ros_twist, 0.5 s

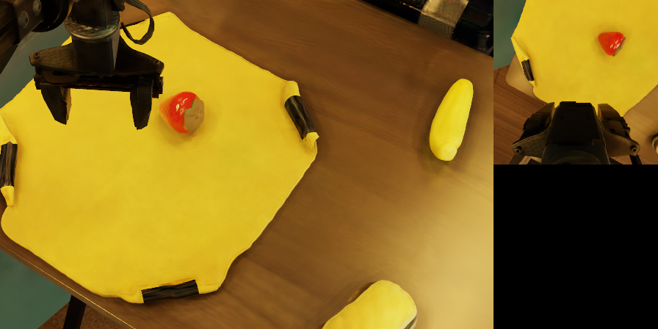R 250 106 131, -13 3 -99, 53 -84 -9, 56. Camera 30 -177 613, 43 27 -86, 54 -84 0

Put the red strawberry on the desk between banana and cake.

twist: {linear: {x: 0.091, y: -0.008, z: -0.043}, angular: {x: 0.05, y: -0.09, z: 0.81}}
gripper: {position: 0.056}
